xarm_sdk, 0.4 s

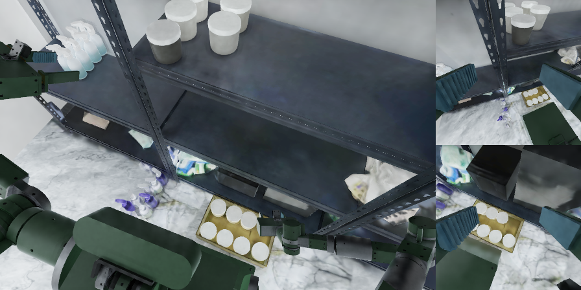R 361 -234 486, 53 21 -82, 36 -93 -1, 86. L 330 386 1154, 78 -28 -56, -34 -94 0, 86. Camera 37 -109 1578, 46 17 -87, 34 -94 0
right.set_servo_cartesian([360.6, -234.4, 485.6, -179.4, -34.5, 20.6])
right.set_gripper_position(850)
left.set_servo_cartesian([329.5, 386.2, 1154.0, -179.7, -55.8, -20.1])
left.set_gripper_position(850)

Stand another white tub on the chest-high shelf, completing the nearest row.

right.set_servo_cartesian([349.6, -225.7, 421.9, -179.3, -32.7, 12.6])
left.set_servo_cartesian([329.5, 386.2, 1154.2, -179.8, -55.8, -20.0])
